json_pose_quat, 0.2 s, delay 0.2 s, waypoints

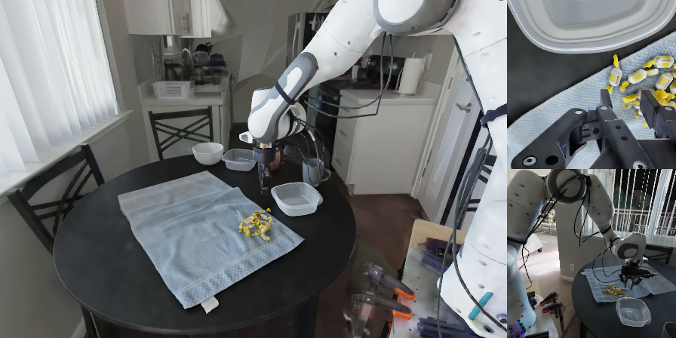R 599 -118 100, 0 0 -100, -63 78 0, 34. Camera 170 598 567, 50 -76 -42, -83 -55 0
{"arm": {"position": [0.599, -0.118, 0.100], "rotation": [0.000, 0.333, -0.943, 0.000], "gripper": 0.034}}

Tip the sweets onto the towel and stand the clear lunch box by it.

{"arm": {"position": [0.613, -0.139, 0.060], "rotation": [0.000, 0.232, -0.973, 0.000], "gripper": 0.000}}
